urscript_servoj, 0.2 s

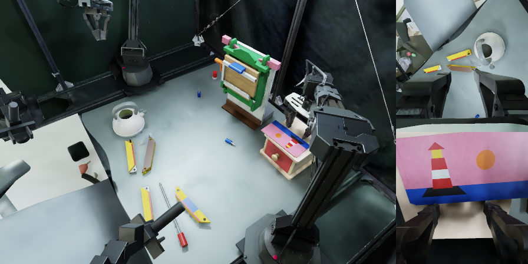R joints -50 5 14 -1 69 41, 281 -227 124, 3 0 -100, -1 100 0, 54. L joints -39 -38 11 -2 89 90, -149 294 361, -32 -34 -88, 58 66 -47, 30. Camera -311 -529 794, 35 55 -76, 84 -55 -1
servoj([-0.8759, 0.0870, 0.2413, -0.0171, 1.2020, 0.7122]) # right
rq_move(31) # right
servoj([-0.6876, -0.6657, 0.1889, -0.0389, 1.5564, 1.5780]) # left
rq_move(133) # left

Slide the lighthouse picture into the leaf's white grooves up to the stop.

servoj([-0.8381, 0.0903, 0.2658, -0.0014, 1.1998, 0.7167]) # right
rq_move(30) # right
servoj([-0.6956, -0.6653, 0.1785, -0.0349, 1.5493, 1.5731]) # left
rq_move(129) # left
